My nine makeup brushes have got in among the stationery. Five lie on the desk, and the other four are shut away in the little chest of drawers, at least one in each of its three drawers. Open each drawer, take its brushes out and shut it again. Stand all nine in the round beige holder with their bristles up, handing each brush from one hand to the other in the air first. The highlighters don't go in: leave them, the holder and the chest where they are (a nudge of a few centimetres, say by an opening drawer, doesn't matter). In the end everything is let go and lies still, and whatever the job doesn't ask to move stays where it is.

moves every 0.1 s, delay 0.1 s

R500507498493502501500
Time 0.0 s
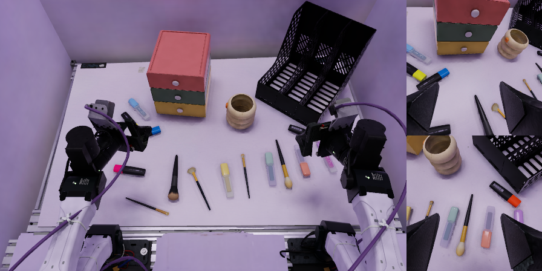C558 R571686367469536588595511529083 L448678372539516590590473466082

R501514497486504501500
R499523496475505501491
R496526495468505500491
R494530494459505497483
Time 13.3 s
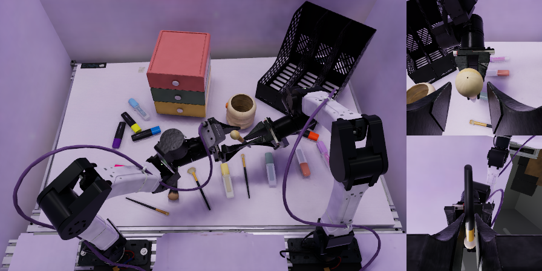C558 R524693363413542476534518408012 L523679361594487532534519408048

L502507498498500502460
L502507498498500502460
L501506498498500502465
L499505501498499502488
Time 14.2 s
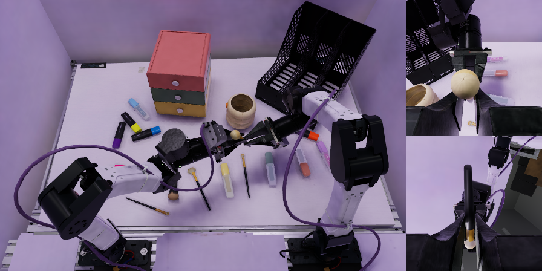C558 R524693363412542476534519408022 L524679360594487531533519407013

L499505501
L499505501
L500504500
L500503500
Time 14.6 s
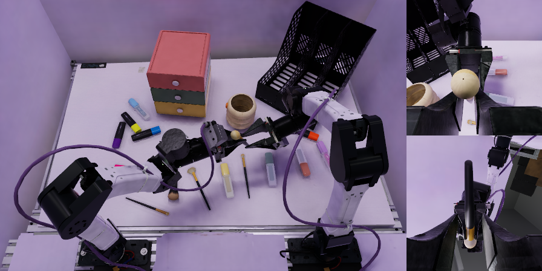C558 R524693363412542476534519408033 L524680361594488531533519407013

R506499499500499498500 L500503500
R513497498500498497500 L499503501
R523494499507496496500 L499502500
R531491502515495495500 L500502500
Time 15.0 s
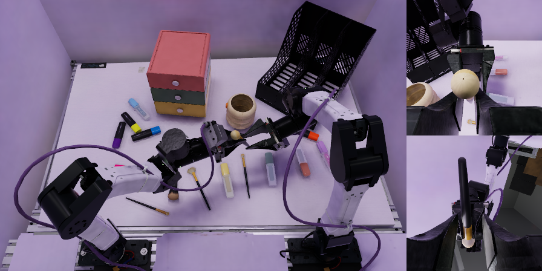C558 R524692361413542474536518408033 L524680361594488531533519407013

R540491507528494492500 L499509509492496504490
R543491508537492490500 L497514518486493507490
R543493509550489486500 L496513535478488511490
R541495511558487483500 L494512548472484513490
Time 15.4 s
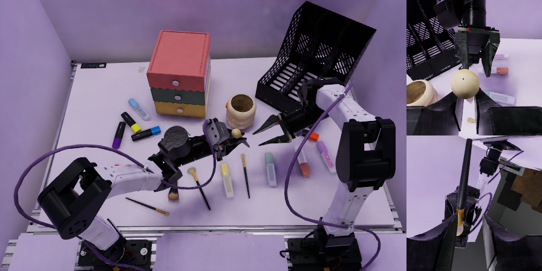C558 R534689363416552482540537416033 L524680363594492534535516408013

R541498513562487479500 L491506566466479515490
R541498517564487476500 L490507575462475517490
R543499519563488472500 L489506580460473517490
R545498522563489469500 L488505579459473517490
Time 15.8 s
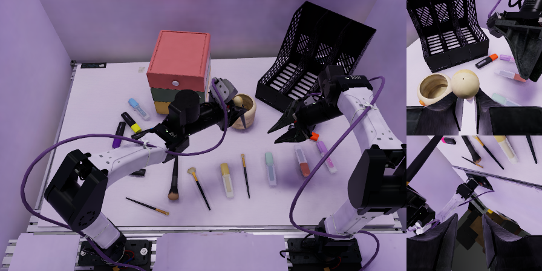C558 R544684363427568508556567452033 L525671385585508551551500414013

R546494524562491466500 L490508573463475514490
R548490527562493464500 L491509567467478512490
R549485529561495462500 L496519554475483509490
R550480530561497460500 L500523545482488506490
